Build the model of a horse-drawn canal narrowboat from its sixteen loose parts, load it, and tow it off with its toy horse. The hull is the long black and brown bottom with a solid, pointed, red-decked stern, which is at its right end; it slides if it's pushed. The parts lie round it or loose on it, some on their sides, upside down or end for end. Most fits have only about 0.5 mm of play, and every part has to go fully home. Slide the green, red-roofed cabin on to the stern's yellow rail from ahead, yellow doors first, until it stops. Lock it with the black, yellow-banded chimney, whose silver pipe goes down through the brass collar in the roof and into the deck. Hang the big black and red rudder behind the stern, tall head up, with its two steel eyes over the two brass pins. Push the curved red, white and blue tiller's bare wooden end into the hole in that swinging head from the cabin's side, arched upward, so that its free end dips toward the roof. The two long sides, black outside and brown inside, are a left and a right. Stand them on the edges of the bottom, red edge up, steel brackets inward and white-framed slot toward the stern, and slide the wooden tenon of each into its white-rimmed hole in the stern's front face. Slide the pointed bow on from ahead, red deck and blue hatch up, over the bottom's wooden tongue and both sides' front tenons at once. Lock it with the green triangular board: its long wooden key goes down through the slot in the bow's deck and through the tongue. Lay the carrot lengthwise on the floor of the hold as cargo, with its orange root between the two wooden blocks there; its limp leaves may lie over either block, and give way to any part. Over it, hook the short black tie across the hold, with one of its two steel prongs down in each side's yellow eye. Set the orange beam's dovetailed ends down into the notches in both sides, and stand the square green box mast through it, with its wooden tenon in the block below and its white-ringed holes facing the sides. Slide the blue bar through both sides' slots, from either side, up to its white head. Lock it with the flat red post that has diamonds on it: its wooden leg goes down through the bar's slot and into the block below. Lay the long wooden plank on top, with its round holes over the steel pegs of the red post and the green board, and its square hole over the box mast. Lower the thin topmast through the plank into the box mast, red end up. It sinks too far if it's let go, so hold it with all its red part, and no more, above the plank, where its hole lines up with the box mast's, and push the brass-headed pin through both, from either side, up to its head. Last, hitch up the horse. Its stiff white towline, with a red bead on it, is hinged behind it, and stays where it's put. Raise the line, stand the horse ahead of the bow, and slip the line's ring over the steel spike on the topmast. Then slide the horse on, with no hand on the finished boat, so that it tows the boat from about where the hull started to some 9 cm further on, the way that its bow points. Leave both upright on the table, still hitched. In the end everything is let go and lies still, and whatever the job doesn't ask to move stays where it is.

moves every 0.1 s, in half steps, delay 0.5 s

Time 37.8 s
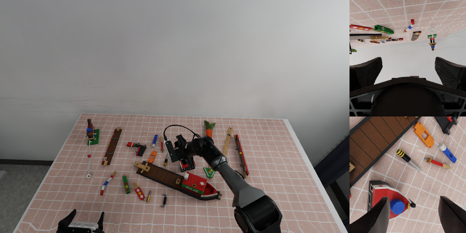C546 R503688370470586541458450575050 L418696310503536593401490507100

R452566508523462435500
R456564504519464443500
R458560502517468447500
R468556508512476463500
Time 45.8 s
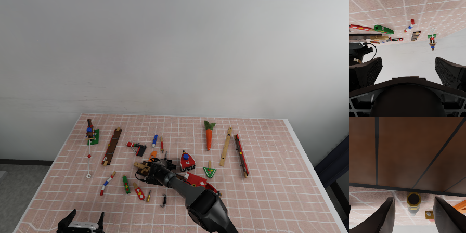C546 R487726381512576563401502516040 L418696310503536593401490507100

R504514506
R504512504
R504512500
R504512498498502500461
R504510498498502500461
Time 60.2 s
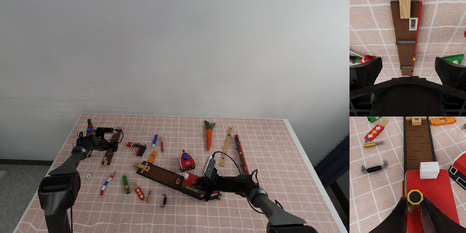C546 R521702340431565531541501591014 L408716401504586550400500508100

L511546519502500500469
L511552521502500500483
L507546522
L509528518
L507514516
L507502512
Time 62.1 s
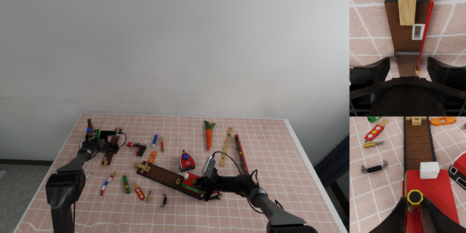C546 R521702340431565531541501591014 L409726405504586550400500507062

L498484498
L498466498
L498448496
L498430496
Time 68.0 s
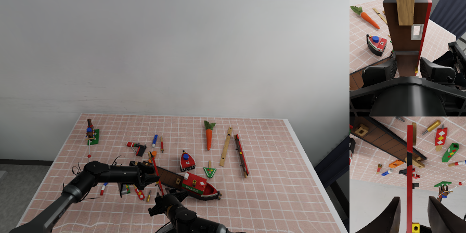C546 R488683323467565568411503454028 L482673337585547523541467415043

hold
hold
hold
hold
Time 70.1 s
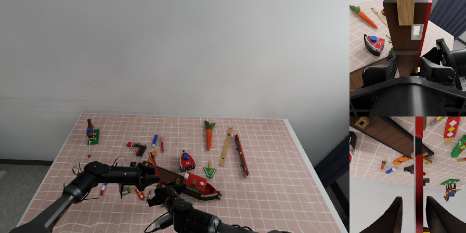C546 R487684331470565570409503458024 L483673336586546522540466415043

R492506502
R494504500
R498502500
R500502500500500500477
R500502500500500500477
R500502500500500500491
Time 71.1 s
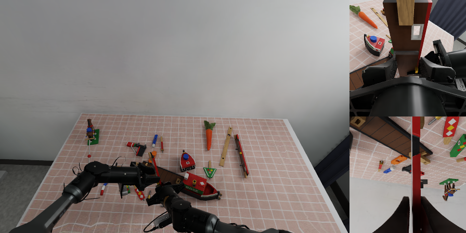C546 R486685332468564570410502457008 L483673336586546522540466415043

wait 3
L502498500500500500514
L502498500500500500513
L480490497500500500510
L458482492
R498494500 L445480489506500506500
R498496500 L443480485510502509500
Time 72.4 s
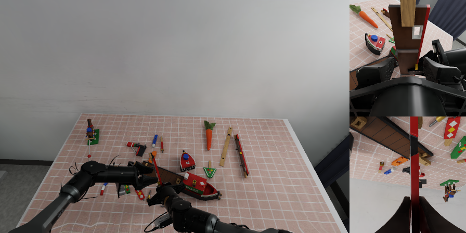C546 R486686332469564570410503457007 L479671336586546522540465415054

R498496500 L438528501558522549500
R498496500 L430530503561524553500
R493490512493514512494 L426528506561526557500
R487482527487528525494 L422526506561528561500
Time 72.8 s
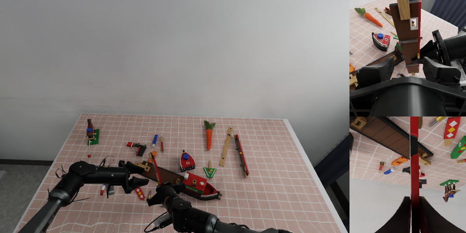C546 R486686332469564570410503457007 L471671334582552523538480410054

R486484539480540533494 L420522508559530563500
R492494542474548537494 L418518506557532563500
R494502546470554540494 L416514506555534565500
R492508546466560544494 L414510506553534565500
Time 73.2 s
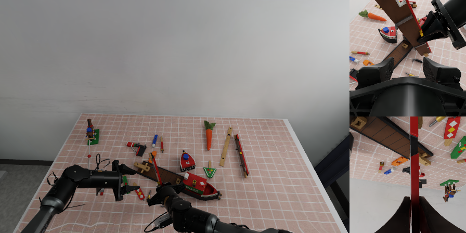C546 R486686332469564570410502457007 L462675332572564529525515404054

R490514547462562546494 L414506506549536568500
R490520545460564548494 L414504506547536570500
R488526543460564548494 L414498506546538572500
R488530539458566548494 L412494506544538574500
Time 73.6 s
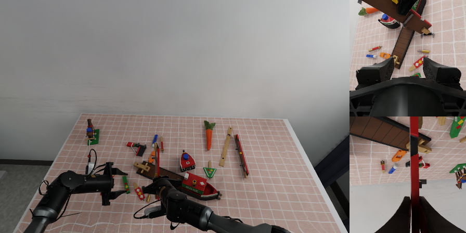C546 R482682339471565570404482477007 L450679332555574538497547412054

R486536535456566546494 L412488504540538574500
R486540533456564546494 L414486504536538576500
R485546529454564544494 L416482502532538577500
R483550527454564544494 L418478502530538577500
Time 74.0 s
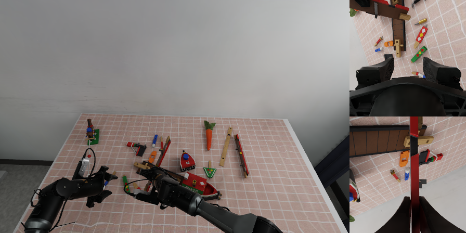C546 R480682347477571567411456515007 L438681331537580547460560430054

R483554521452564542494 L424474500526536573500
R481556517450564543494 L430472499523532569500
R481560513448564541494 L438472499519528563500
R481562511448564541494 L442470499517526559500
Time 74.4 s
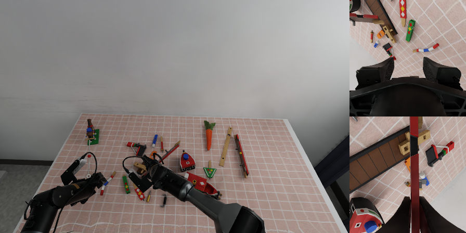C546 R477687353480579558437444554007 L425681331518581556426548454054

R480562507448562537494 L460476502512518539500
R480562503446560535494 L478480505509510524500
R482558499447554531494 L488484507509504512500
R486556495449550529494 L492486506508500508500
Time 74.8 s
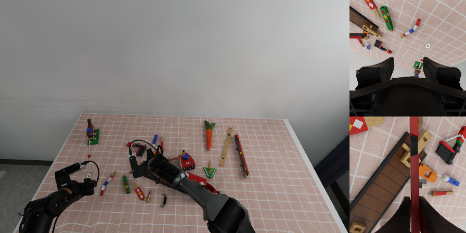C546 R474695358480587545475451584007 L414679329500578562405520475054

R490556493459540522494 L494486508510500506500
R494556492467532516494 L494486508510500506500
R498558494478518509494 L496488506508500504500
R502560496488510507494 L498492504
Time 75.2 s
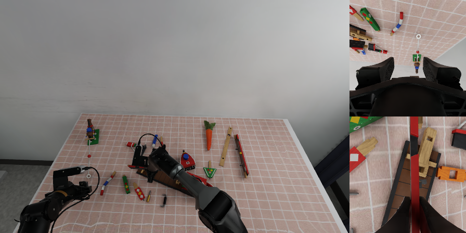C546 R471705360476593529515474596007 L408678328492576565401502485054

R502542498494504504494
R500526498
R500516498
R502516496
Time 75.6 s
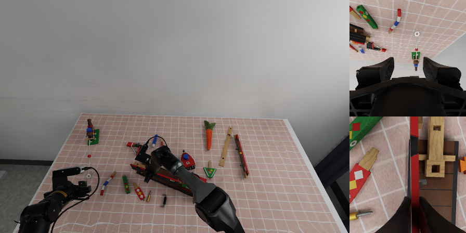C546 R470715359471595515537496593007 L407676329490574567401500485054

R502516496
R502516496
R502514496
R502514494
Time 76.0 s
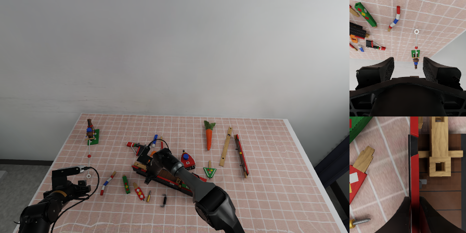C546 R470719360470594514540499592007 L407676329489572568401500485054

R502512496
R502512496
R502510496
R502510496
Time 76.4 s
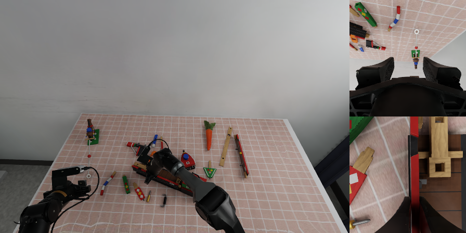C546 R470719360469594514540500591007 L407676329489572568401500485054

R502510496
R502508496
R502508496
R502508496
R502508496
R502508496
R502506496
R502506496
R502506496
R502508496
R502506496
R502506496
R502506496
R504508494
R504510490500498496494
R507510490
R512510491498498498494
R516510491
R515510487
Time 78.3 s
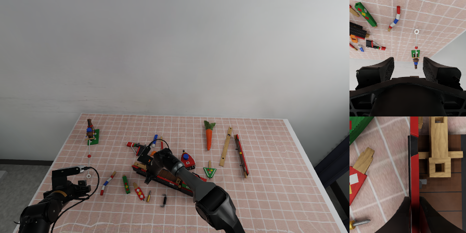C546 R470719360468594514541500591007 L407676329489572568401500485054

R519510487496498494494
R523510487496498494494
R527510485494500494494
R531510484494500494494
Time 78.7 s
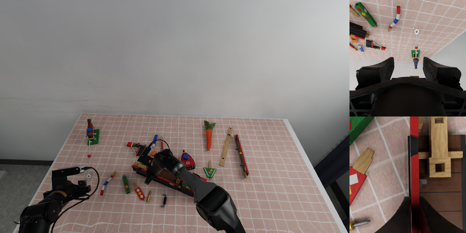C546 R470719360467593515541499591007 L407676329489572568401500485054

R527510487494500494494
R522502493496500496494
R520502495496502496494
R518502495496502496494
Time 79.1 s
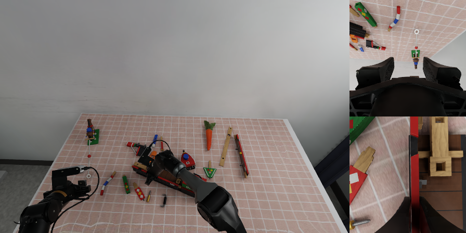C546 R470719359466593516540498592007 L407676329489572568401500485054

R518502495494502496494
R518502495494502496494
R516502495496502496494
R514502495496502496494
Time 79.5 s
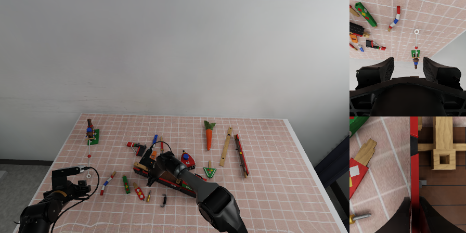C546 R472720358467593516539499592007 L407676329489572568401500485054

R510500496
R508500498
R506502498
hold
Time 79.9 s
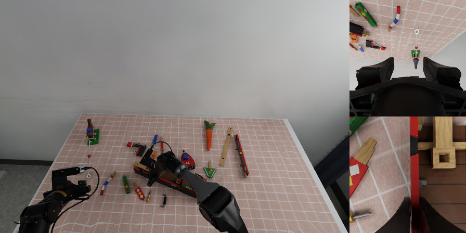C546 R472720358467593515540499592007 L407676329489572568401500485054

hold
hold
R494498498500500502516
R488494499502498504516
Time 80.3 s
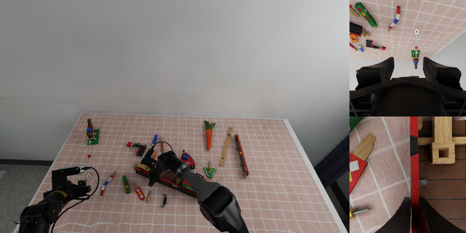C546 R473720357468594514540500592007 L407676329489572568401500485054

R494468500504498504511
R506446506504500504500
R514428509506502504500
R521412515508504506500
R534416544512512509500
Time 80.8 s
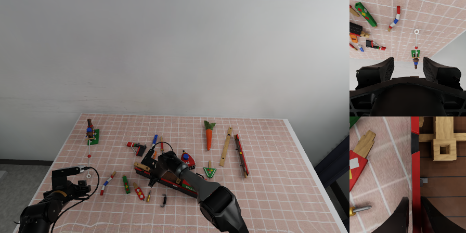C546 R474721356468594513540501592016 L407676329489572568401500485054

R541424570517520513500
R561430593521528515500
R571426607525532517500
R586422612527536517505
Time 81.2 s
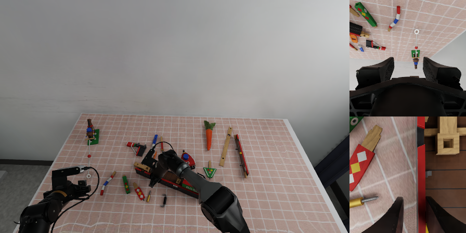C546 R476718354470595510540503591022 L407676329489572568401500485054

R598422613529538515505
R609424609529540513500
R615426602531540513500
R621430592529540511500
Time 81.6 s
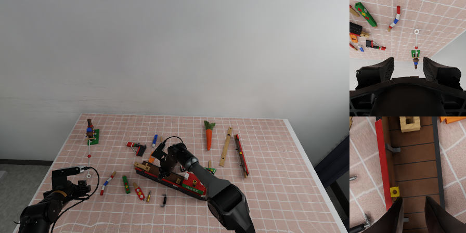C546 R489714361474596511551504586022 L407676329489572568401500485054

R628436588528542509500
R636442577526542507505
R638446569526542507505
R639450557524540505500
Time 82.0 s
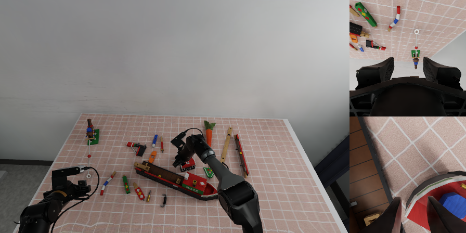C546 R510710374477595520570502572026 L407676329489572568401500485054

R641452549524540503500
R642456537524540503500
R644460529522540501500
R639466521522540501500
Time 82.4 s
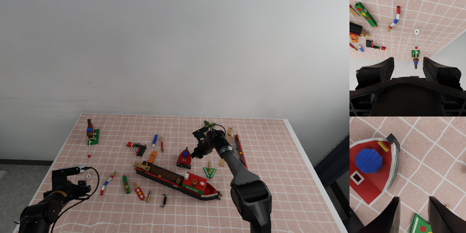C546 R535709382483595526585501552029 L407676329489572568401500485054

R635470515520538499500
R621470510520534497500
R608472507520530497500
R575482520520520497500
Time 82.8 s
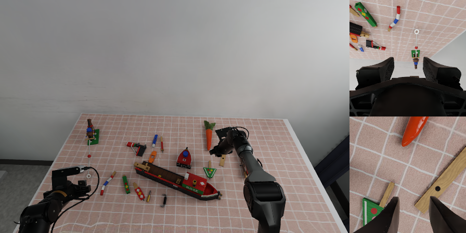C546 R560710383491596527596501529030 L407676329489572568401500485054

R548494534522512497500
R522486543524504495500
R508478546524500495500
R502466546524500495500
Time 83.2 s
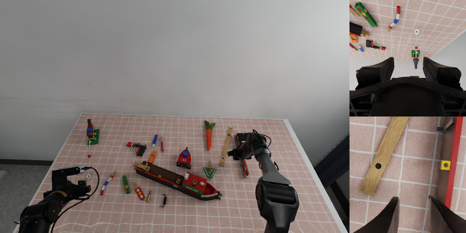C546 R583714378497597525600502506030 L407676329489572568401500485054

R502460548524498495500
R502458548524498495500
R502460548524498495500
R502462542522498495500
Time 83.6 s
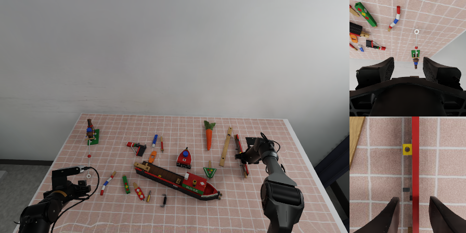C546 R591718375499597523600502498030 L407676329489572568401500485054

R500468532518498497500
R497476520512498497500
R497486512506498500500
R496494504
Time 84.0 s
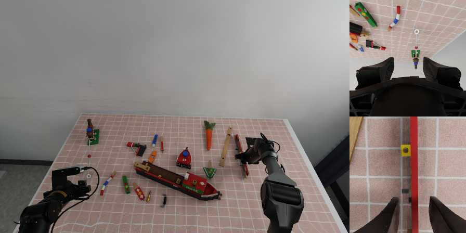C546 R591718376499597525600501497030 L407676329489572568401500485054

hold
hold
hold
hold
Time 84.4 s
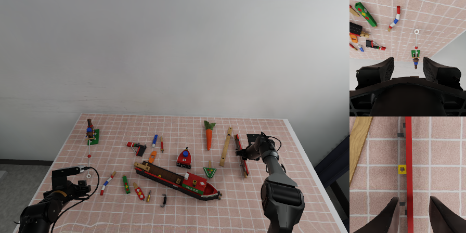C546 R593714380502595532600499497030 L407676329489572568401500485054

hold
hold
R494512504
R488522509502498502500
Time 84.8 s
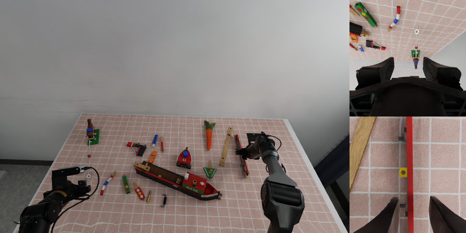C546 R592714381501594533600499497030 L407676329489572568401500485054

R491532510
R496542510
R500550508
R500550506
R500542504
R500536502
R500526500
R500520498
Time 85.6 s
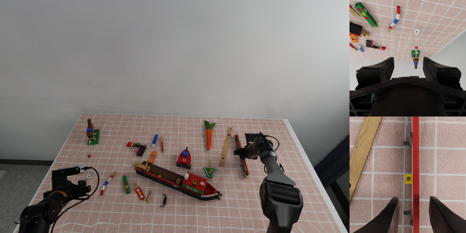C546 R591716383501593536600500498030 L407676329489572568401500485054

R500516498
R500514496
R500512496
R500508498
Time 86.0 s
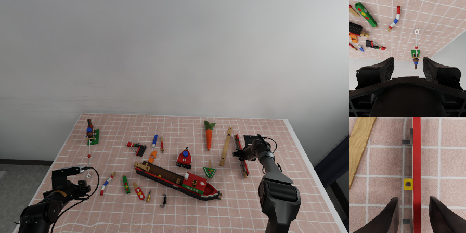C546 R591721384501594535600500498030 L407676329489572568401500485054

hold
hold
R500500500500500500470
R500498500500500500470
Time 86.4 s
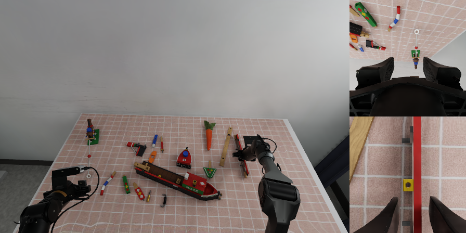C546 R591722384500594535600500498030 L407676329489572568401500485054

R500498500500500500485
R500500500500500500494
R500500500500500500494
R500498500500500500494
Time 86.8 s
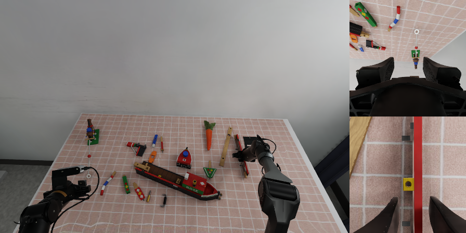C546 R591723383500594534600500498023 L407676329489572568401500485054

R502482500
R502466500
R502448498
R500430498
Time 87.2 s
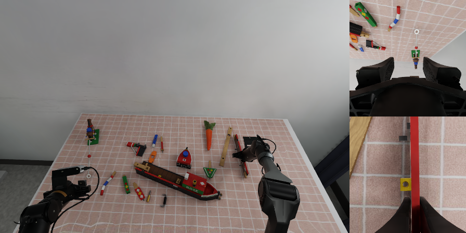C546 R591723383500594534600500498007 L407676329489572568401500485054

R502440502
R504458504
R504476504
R502482502
R502482504
R504482504
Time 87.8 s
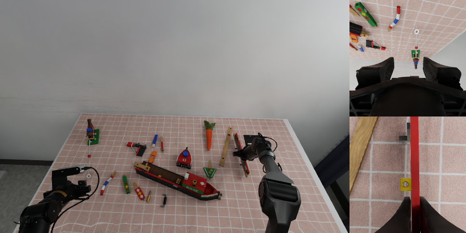C546 R590718383499594533600501499007 L407676329489572568401500485054

R504484504
R502488502
R500494500
R502498500
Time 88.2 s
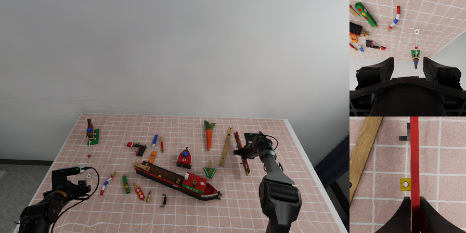C546 R590716383499594533600501499007 L407676329489572568401500485054

hold
hold
hold
R498464500
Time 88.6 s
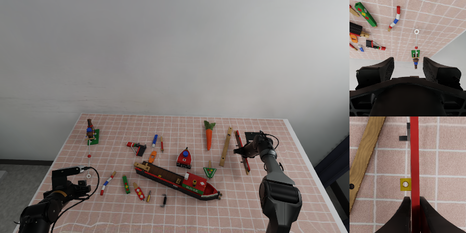C546 R590714384499594534600501499007 L407676329489572568401500485054

R498428500
R493406516510496498494
R487400531518494497494
R478410545522492495494
R470418552524488495494
R463416554526486495494
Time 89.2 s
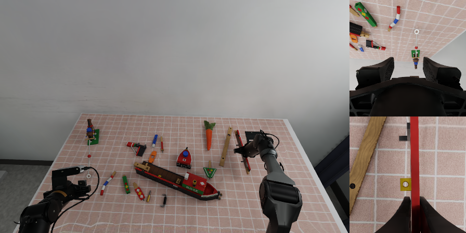C546 R591712384500594534600501499007 L407676329489572568401500485054

R461416556528484495494
R455406562532484494494
R449400569534482492494
R430396541532478494494
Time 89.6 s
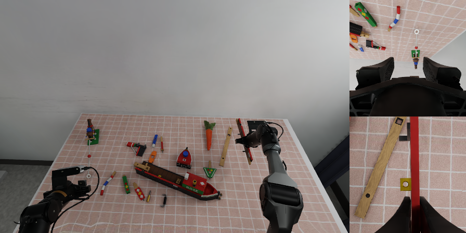C546 R589695390501590543600498501007 L407676329489572568401500485054

R412394512526474495494
R395396487522470495494
R387386476524468495494
R376392464522464495494
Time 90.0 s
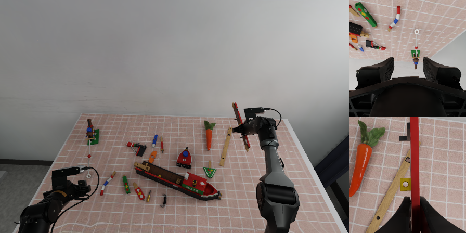C546 R584679400501581558599493508007 L407676329489572568401500485054

R372402458520462495494
R362428457516460493494
R354450457512458493494
R348492463504454492494
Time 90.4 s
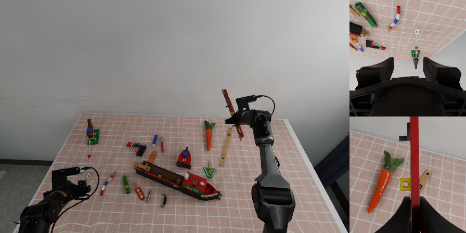C546 R570662402495572569597487520007 L407676329489572568401500485054

R346528470496454492494
R353566477488456491494
R359592483481458489494
R371616486477462489494
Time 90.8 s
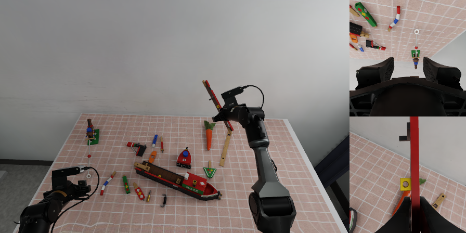C546 R549646396483565574590480538007 L407676329489572568401500485054

R379624484477464489494
R389624481477468489494
R395628477477468489494
R407628475477472489494
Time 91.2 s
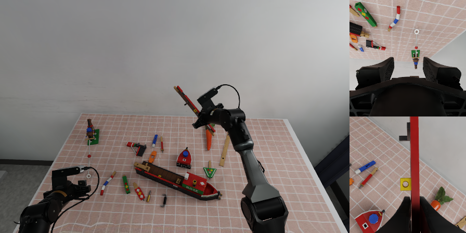C546 R524648390468567567577476560007 L407676329489572568401500485054

R417622474477474489494
R432618465477478489494
R444612459475480489494
R461600450475482489494
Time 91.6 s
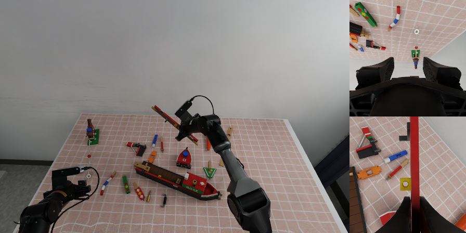C546 R505667387461577552562480576007 L407676329489572568401500485054

R477594441473486489494
R487600447475488489494
R492606456475490489494
R495606472482494493494
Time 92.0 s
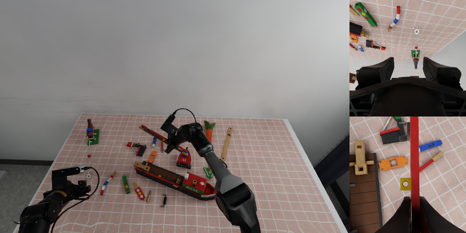C546 R492686382461585536550486586007 L407676329489572568401500485054

R495606484486496495494
R496598490492498498494
R496586492
R494558494
